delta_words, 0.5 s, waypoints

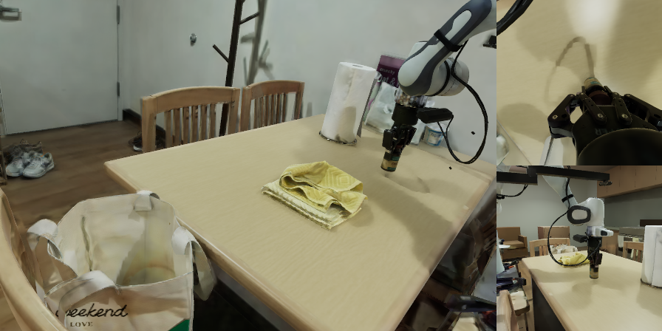R 525 368 1007, 4 100 0, -82 3 -58, 48. Camera 439, 7 43 90, 99 -16 0

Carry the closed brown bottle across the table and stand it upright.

R left 8 down 20 away 8 ccw 1 tipleft 2 close 40
